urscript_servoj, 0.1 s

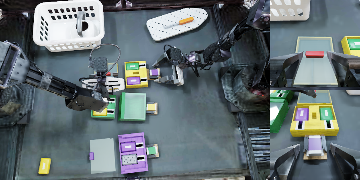R joints -28 16 64 -31 -50 6, 89 -114 19, 1 85 -53, 100 -1 0, 61. L joints -11 27 21 -127 -68 45, 86 90 34, 76 -1 -65, 0 -100 1, 49. Camera -279 -7 831, 34 -2 -94, -6 -100 0
servoj([-0.4907, 0.2761, 1.1096, -0.5324, -0.8653, 0.1062]) # right
rq_move(4) # right
servoj([-0.1906, 0.4728, 0.3652, -2.2096, -1.1946, 0.7772]) # left
rq_move(52) # left

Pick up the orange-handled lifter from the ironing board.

servoj([-0.5134, 0.1822, 1.1215, -0.6019, -0.7964, 0.1750]) # right
rq_move(0) # right
servoj([-0.1984, 0.4565, 0.3587, -2.2221, -1.2116, 0.7920]) # left
rq_move(47) # left
